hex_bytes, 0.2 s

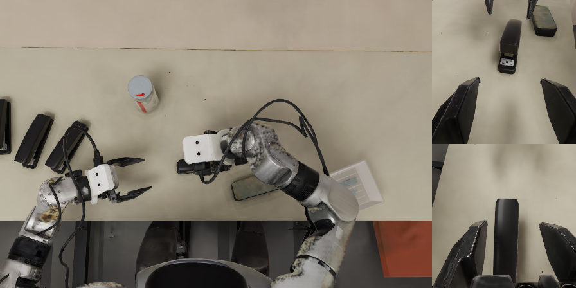R -14 773 95, -62 78 -11, -17 1 99, 46. L -123 785 63, 89 38 26, 28 1 -96, 51. Camera 855, 3 99 16, 100 -3 0

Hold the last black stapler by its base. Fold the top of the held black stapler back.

7FC7FC7FA7F383C7FE72E81F7E78537BA80581B5D2
